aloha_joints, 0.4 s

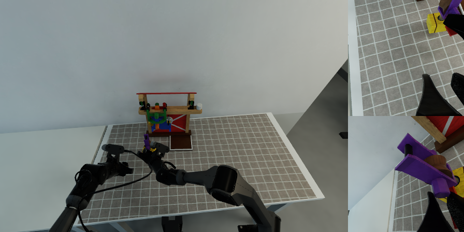R joints 65 129 -84 73 -34 0, 371 156 102, 80 40 -45, -2 -74 -68, 16. L joints -10 61 -44 -2 47 -1, 266 250 164, 50 -13 -86, -24 -97 1, 32. Camera -101 43 889, 67 -4 -75, -6 -100 0
[-0.178, 1.056, -0.775, -0.036, 0.815, -0.019, 0.32, 1.131, 2.252, -1.468, 1.271, -0.591, -0.009, 0.16]

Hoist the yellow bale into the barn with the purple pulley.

[-0.178, 1.056, -0.775, -0.036, 0.815, -0.019, 0.31, 1.172, 2.150, -1.239, 1.148, -0.766, 0.210, 0.00]
